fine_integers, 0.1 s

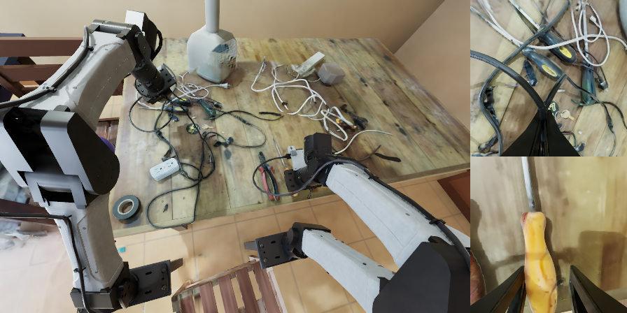R 187 -304 20, 18 -15 -97, -8 -99 13, 43. L 515 88 138, 36 -15 -92, 40 -87 30, 5. Camera 49 1 566, 43 -19 -88, -21 -97 11
18720,-30380,2039,29866,-963,2786,4322,51456,8781,13835,27897,6679,4746,452

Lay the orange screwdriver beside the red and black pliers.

19105,-30301,7632,29862,-846,2974,4472,46383,6850,12809,29147,2795,4338,0
